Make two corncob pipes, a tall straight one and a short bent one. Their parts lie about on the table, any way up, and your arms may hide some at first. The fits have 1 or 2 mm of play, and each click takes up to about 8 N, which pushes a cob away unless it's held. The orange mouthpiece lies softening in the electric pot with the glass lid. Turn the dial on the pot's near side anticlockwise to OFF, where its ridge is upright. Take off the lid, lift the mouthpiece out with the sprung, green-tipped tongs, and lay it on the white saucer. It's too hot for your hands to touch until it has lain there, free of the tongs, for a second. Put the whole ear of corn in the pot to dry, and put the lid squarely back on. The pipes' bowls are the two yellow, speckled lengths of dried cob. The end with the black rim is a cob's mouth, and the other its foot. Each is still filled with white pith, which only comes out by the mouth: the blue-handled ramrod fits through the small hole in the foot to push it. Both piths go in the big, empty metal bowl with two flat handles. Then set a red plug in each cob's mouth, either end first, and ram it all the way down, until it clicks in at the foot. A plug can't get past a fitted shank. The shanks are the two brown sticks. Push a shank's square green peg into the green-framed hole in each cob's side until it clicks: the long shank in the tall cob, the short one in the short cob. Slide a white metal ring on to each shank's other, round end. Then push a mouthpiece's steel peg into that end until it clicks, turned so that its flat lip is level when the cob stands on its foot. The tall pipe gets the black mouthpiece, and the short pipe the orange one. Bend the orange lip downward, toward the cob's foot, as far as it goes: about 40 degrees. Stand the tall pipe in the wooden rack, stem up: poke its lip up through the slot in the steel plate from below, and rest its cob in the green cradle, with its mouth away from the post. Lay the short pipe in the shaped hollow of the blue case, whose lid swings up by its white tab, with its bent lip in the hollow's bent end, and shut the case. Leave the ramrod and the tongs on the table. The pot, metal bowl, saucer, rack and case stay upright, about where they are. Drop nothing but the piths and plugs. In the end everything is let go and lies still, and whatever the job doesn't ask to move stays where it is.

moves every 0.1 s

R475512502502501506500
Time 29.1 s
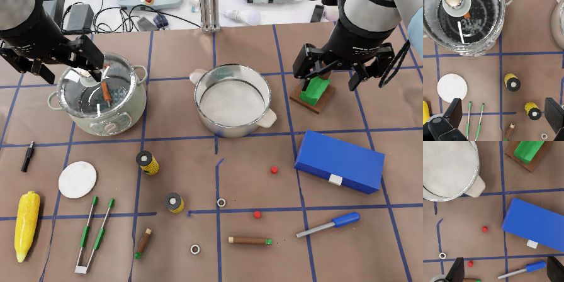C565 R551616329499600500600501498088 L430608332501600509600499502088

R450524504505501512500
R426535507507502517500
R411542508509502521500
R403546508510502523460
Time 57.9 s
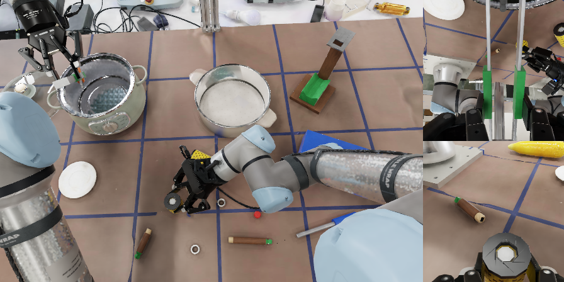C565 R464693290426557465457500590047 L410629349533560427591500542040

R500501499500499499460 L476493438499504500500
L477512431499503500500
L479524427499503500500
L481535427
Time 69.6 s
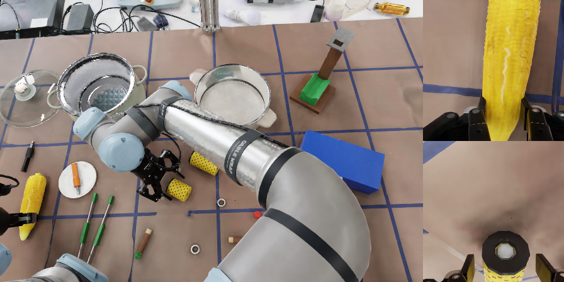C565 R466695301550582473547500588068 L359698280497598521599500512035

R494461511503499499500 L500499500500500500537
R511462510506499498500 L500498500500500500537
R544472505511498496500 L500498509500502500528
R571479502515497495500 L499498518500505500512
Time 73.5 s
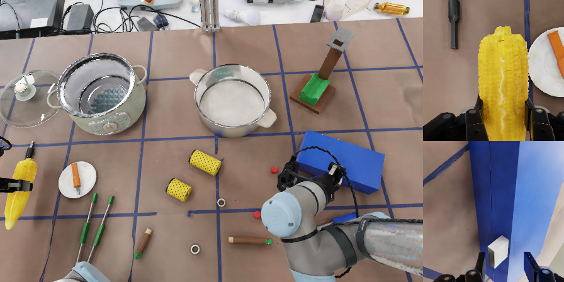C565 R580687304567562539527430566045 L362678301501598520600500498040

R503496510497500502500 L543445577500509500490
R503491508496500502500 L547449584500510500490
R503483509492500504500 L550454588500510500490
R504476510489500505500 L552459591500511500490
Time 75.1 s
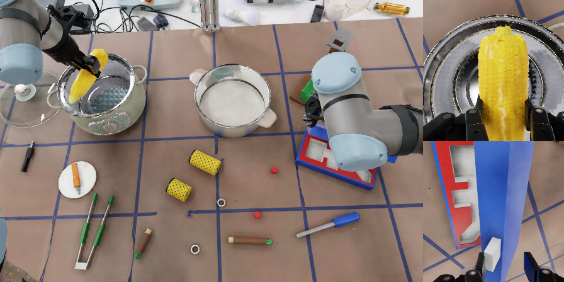C565 R589665325551586500537478590045 L405658378507598519594499467040

R517493541479500509500 L505552508
R517496541479500509500 L503560504
R517501541479500509500 L502562502
R516504540480500509500 L501562501
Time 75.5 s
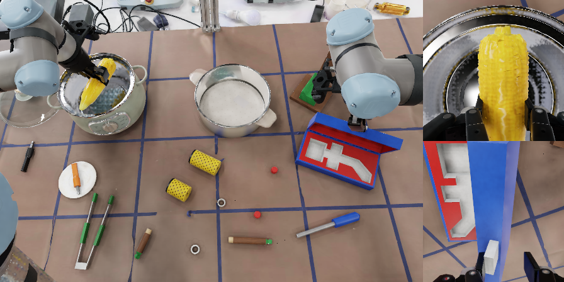C565 R593664336544588482538499592045 L406672380507598519594499466040

R514506534483500508500 L501553500
R512507528486500506500 L500544500
R509507522488500505500 L500530500
R507506518490500504500 L500519500
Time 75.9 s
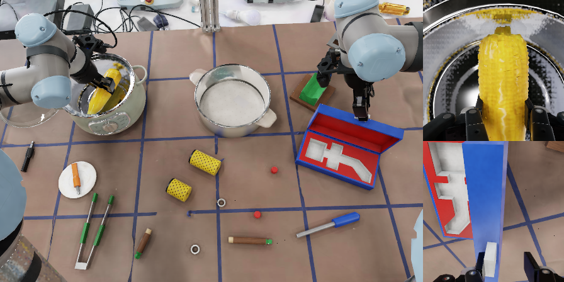C565 R596665343539587471538513592045 L406683380507598519594499466040

R505505513493500503500 L500511500500500500522
R503503508496500502500 L500507500500500500522
R501502505 L500504500500500500522
R500501502 L500501500500500500522
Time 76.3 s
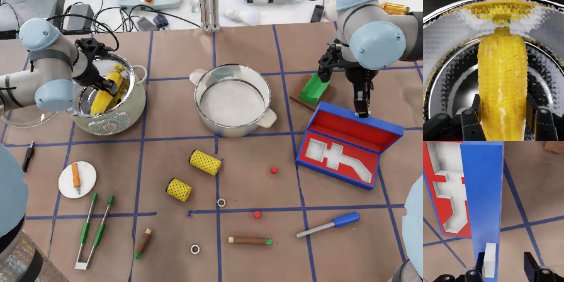C565 R597666346538587467537518591045 L406685380507598519594499466055

L500500500500500500515
L500498500
L500498500
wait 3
L500498501
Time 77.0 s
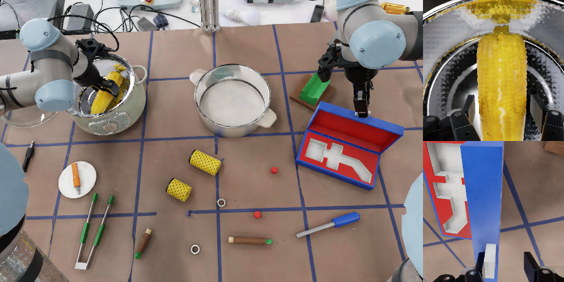C565 R597666346537587467537519591045 L406686380508598519594499466062

L500498501
L500498501
hold
hold
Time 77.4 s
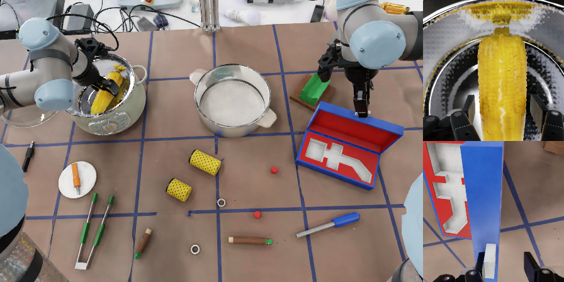C565 R597666346537587467537519591045 L406685380507598519594499466062

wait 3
R501489501 L500482500
R501478501 L500464500
R500469497500499502500 L500447500
R499463492501498504500 L500435500
R492472467503493514500 L490435501501497500508
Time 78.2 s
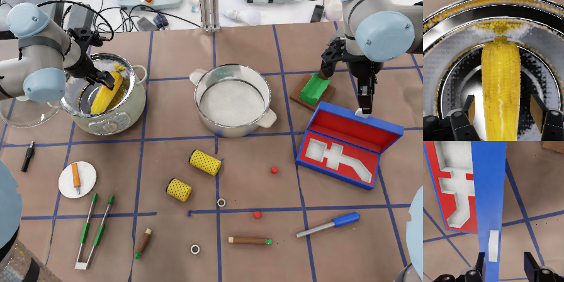C565 R597661346537587467537519591045 L406676380507598519594499466062

R485481444505488524500 L479438501501494500508
R480496424507483532500 L454452503501487500508
R476508412508480537500 L432465505501482500508
R474520407509479539500 L416480507501477500500
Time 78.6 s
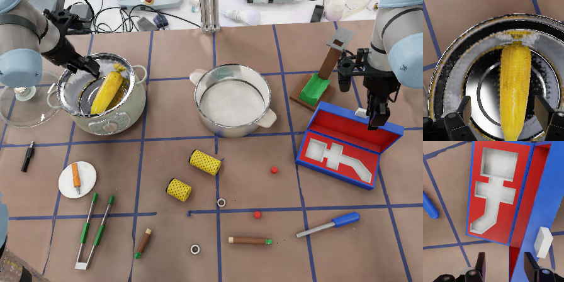C565 R593658329518595475520521596045 L397662381506598521597500475070

R473528405509479540500 L405492508502474500500
R473536406510479540500 L400503508502473500500
R473541407510480539500 L398513508502472500500
R473547410510480538500 L397520508502472500500
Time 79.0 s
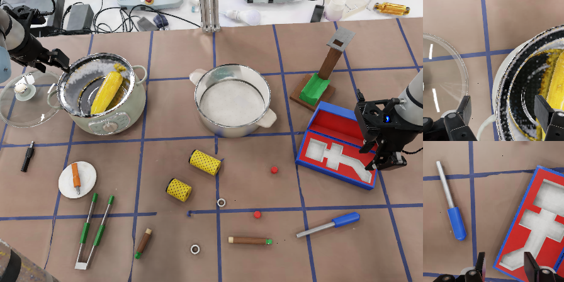C565 R588665306489598482497517598045 L374661383501597523600500497070

R474552413509481537500 L398526508502472500500
R476553421509483534500 L400533508502472500500
R478552428508485531500 L402539508501473500500
R482543443506488525500 L410542507501475500500
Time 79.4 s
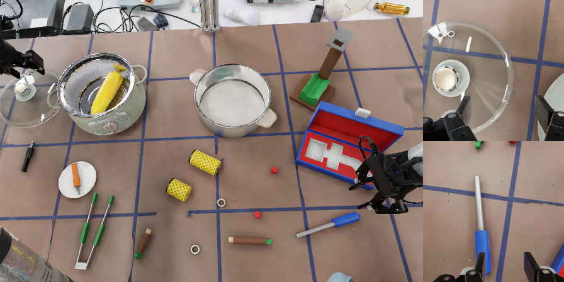C565 R583676288466593485480508598045 L352666385496597524599500517070

R485534456505491519500 L418544506501478500500
R490522471503494512500 L435538504501482500500
R493513483502496507500 L449531503501486500500
R496507491501498504500 L466522502501491500500
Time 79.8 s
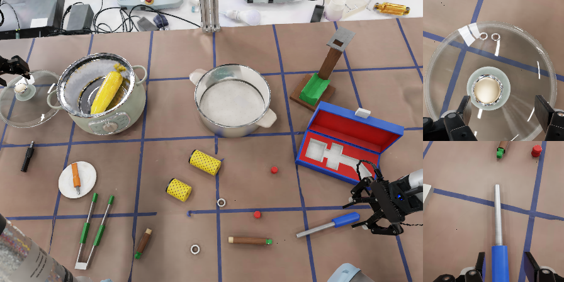C565 R580684278454587486472501596045 L333676386491597524594500535070

R497503495 L480514501500495500500
R498501498 L489509500
L494505500
L497504500
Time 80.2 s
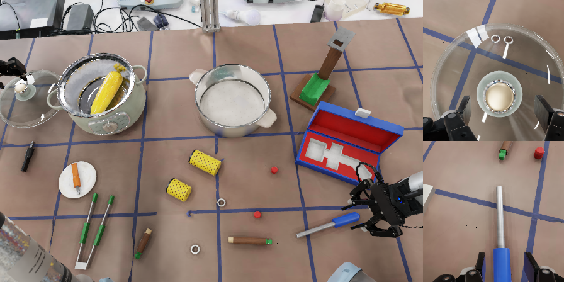C565 R579685277453587486471500596045 L329678387490597524592500538070

L498503500
L499503500
L500502500
hold
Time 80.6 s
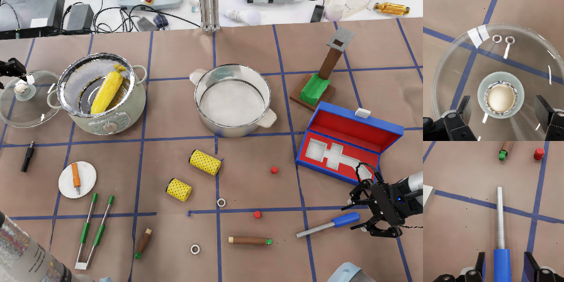C565 R579685277452587486471500596045 L329679387490597524592500538070

hold
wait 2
R501515500 L500511500
R501529500 L500522501
R500538499 L499529501
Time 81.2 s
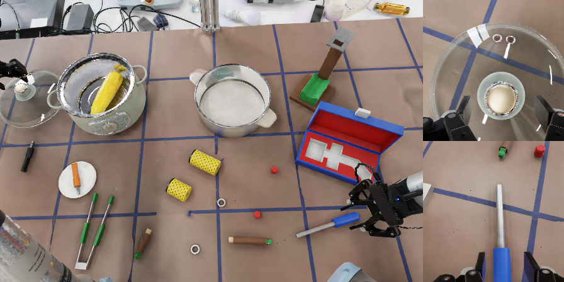C565 R579686278452587486471500596045 L329680387490597524592500538070

R500543499 L500534500
R500536499 L500529500
R500529499 L500523500
R499520499500500500460 L500516500501500500460
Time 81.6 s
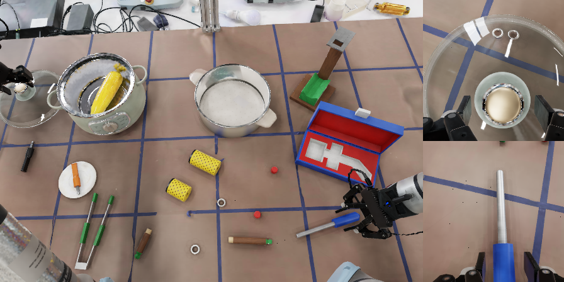C565 R579696278452587486471500596045 L329687387490597523592500538070

R499512499500500500460 L500510500501500500460
R499507499500500500460 L500506500501500500460
R500504499 L500503500
R500502499500500500464 L500502500500500500460
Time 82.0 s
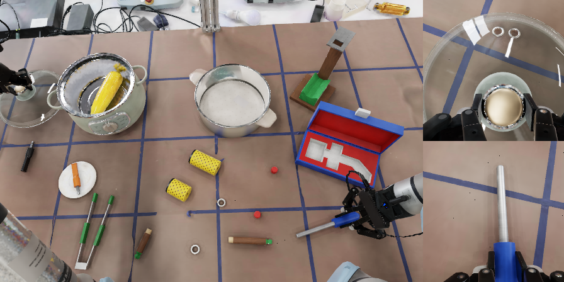C565 R579699277452587486471500596024 L329690387490597524592500538046

R500500499500500500476 L500501499500500500460
R501497499500500500476 L501501499500500500460
R501498499500500500476 L501501499499500500460
R501498499
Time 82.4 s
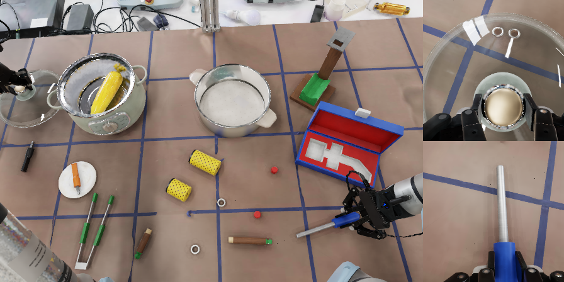C565 R579698277452587486471500596024 L329690387490596525592500538047

hold
hold
hold
hold
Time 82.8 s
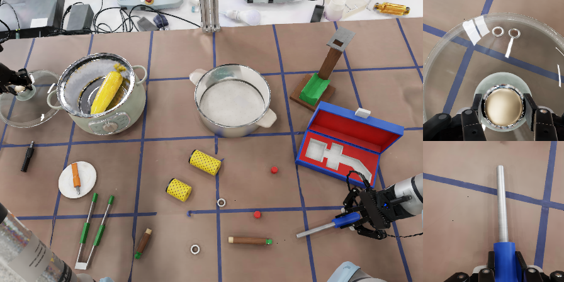C565 R579698277452587486471500596024 L329690387490597524592500538047

L501486499
L501470499
L501453499
L501437501
L506420501501503501490
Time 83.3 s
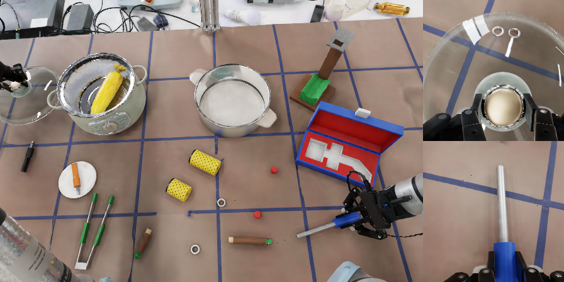C565 R579698277452587486471500596024 L329682386491597523592500538047

L511408500501505501490
L520404498501507501490
L529403497501509500490
L544416495501510500490
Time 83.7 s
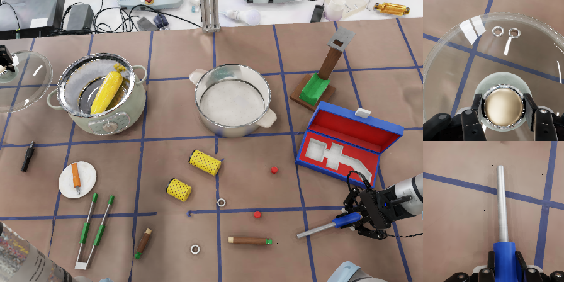C565 R579698277452587486471500596024 L333661386492597524594500534047

L557429493501510500490
L575449491501510500490
L588466489501510501490
L599480486501510500490
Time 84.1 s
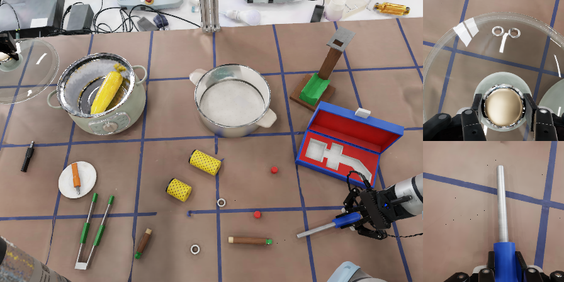C565 R579698277452587486471500596024 L349648384494597525597500526047

L605488485501510500490
L608491485501510501490
L609493485501510501490
L609494485501510501490
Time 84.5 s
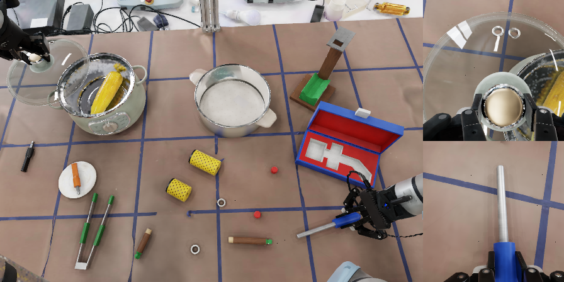C565 R579698277452587486471500596024 L375647381496597526598500517047

L609495484501511501490
L593500486501513500490
L577506489501516500490
L552515492501513500490
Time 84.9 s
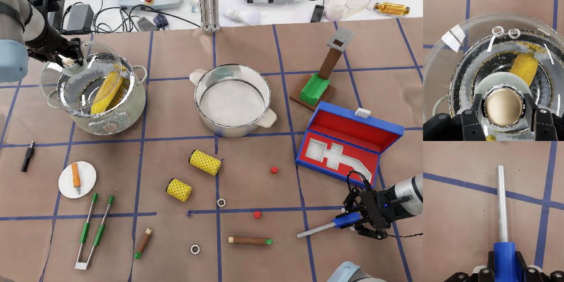C565 R579698277452587486471500596024 L398648378498597526600500507047

L533522495501510500490
L518522498501506500490
L509520499500503500490
L505517500
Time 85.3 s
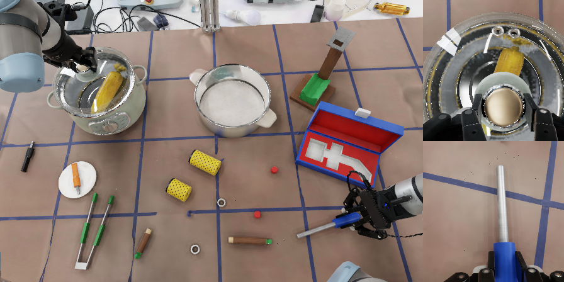C565 R579698277452587486471500596024 L404653377500596526600500501047

L503513500
L502510500
L501508500
L501505500
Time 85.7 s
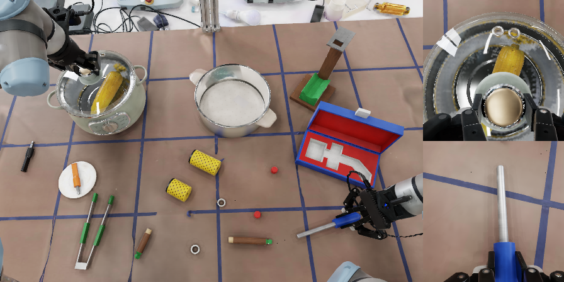C565 R579698277452587486471500596024 L404656377500597526600499501047

L501503501
L500501501501500501520
L500500501501500501520
L500499501501500501520
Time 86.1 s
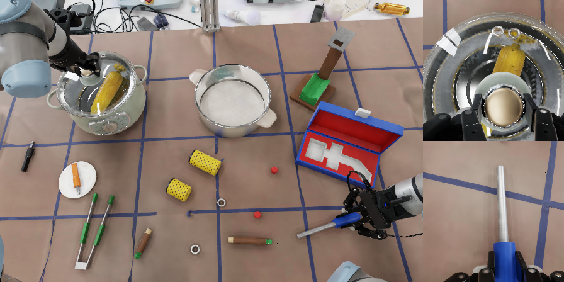C565 R579698277452587486471500596024 L404657377500596526600500501047

L501499500500500500520
L501499500500500500513
hold
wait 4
L500481499500501500500
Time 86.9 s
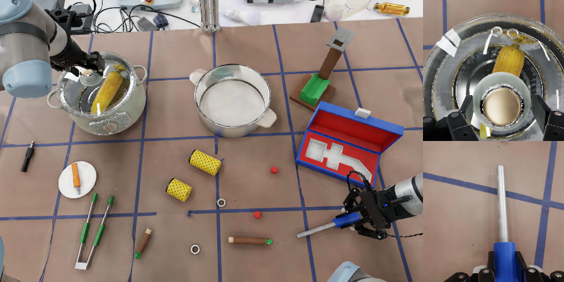C565 R579698277452587486471500596024 L404657377500596526600500501066

L502464498500502501500
L516465480497513506500
L531472463493525512500
L546487445490536517500
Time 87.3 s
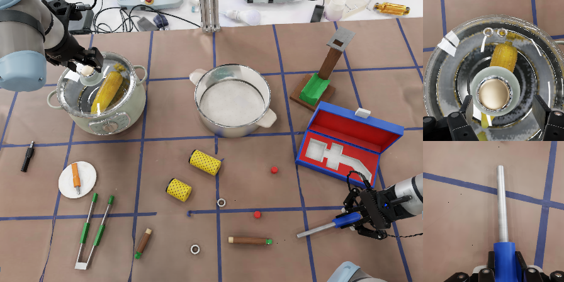C565 R579698277452587486471500596024 L408650373498597524600504491066

L556499433487545521500
L562511426486549523500
L564518422485552524500
L565524421485552525500
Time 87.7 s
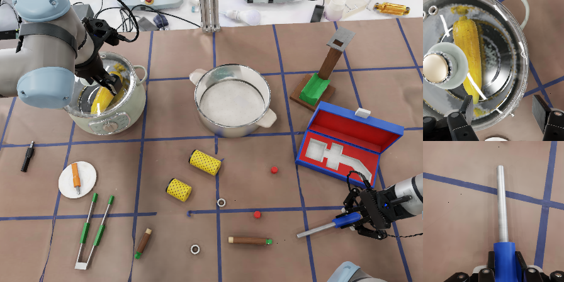C565 R579698277452587486471500596024 L422651357488598516586518453066

L565528421485553525500
L564532422485552525500
L564535422485552525500
L563538424486551524500
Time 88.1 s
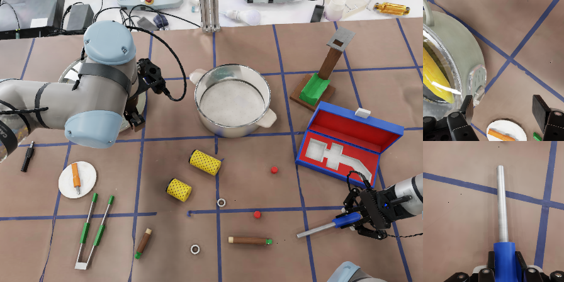C565 R579698277452587486471500596024 L437657340476596512558525422066

L563540424486551524500
L562543426486550523500
L561545427486550523500
L560549428486549523500
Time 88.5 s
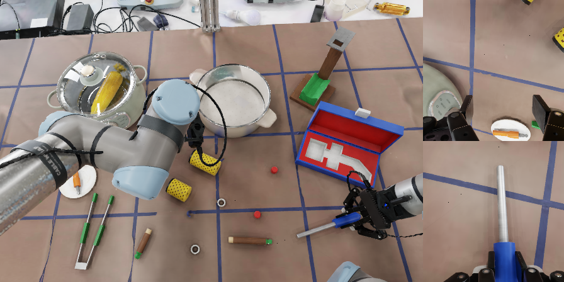C565 R579698277452587486471500596024 L454668320461591515510520403066

L559553429486548523500
L554552434488544521500
L550550440489541520500
L539541452491533516500
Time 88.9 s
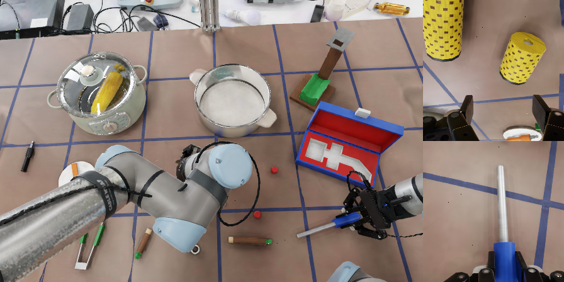C565 R579698277452587486471500596024 L468680304452585522470508405066

L531533462493526512500
L519522475495517508500
L511514485497510505500
L505508491498505503500
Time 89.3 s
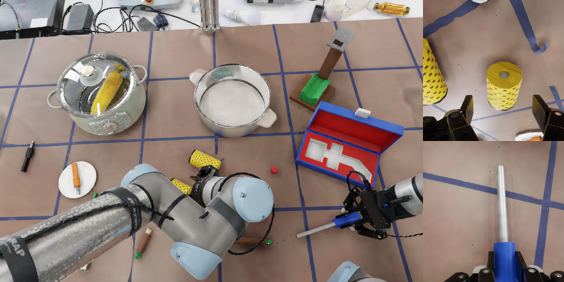C565 R579698277452587486471500596024 L474686297450582527454501411066

L502505495
L501503497
L500503498
L499502499
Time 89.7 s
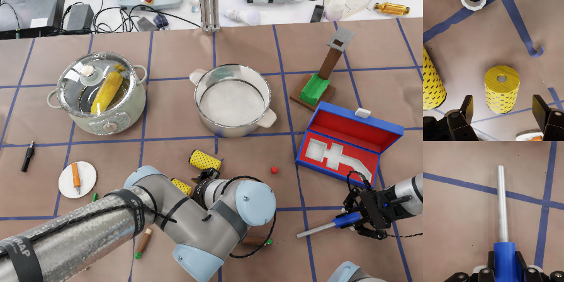C565 R579698277452587486471500596024 L474686296450582527453500412066

hold
hold
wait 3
L494510505
L487521509
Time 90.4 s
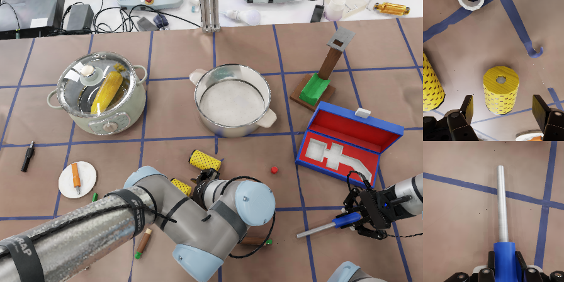C565 R579698277452587486471500596024 L474687297449582527453500412066

L483528511
L481531511
L484527509
L487521507
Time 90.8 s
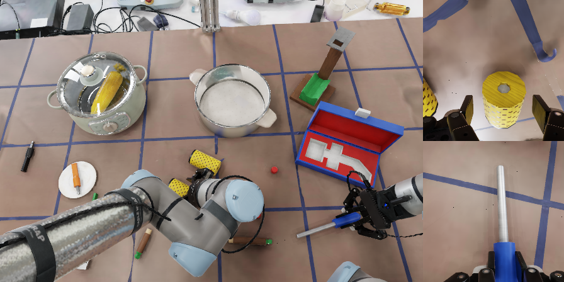C565 R579698277452587486471500596024 L469694299449582527453500412066

L491514505501500500460
L495509503501500500460
L497505502501500500460
L499502501
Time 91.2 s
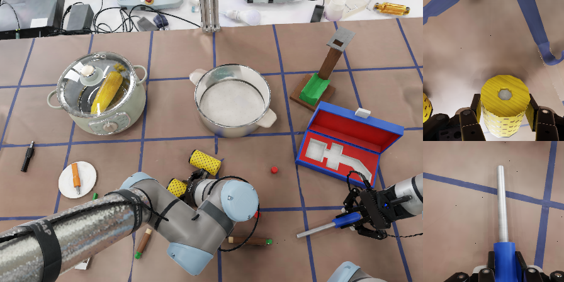C565 R579698277452587486471500596024 L468697300449582527453500412048

L499501500500500500460
L500501500500500500460
L500501500500500500460
R500485500 L501485501500500499460
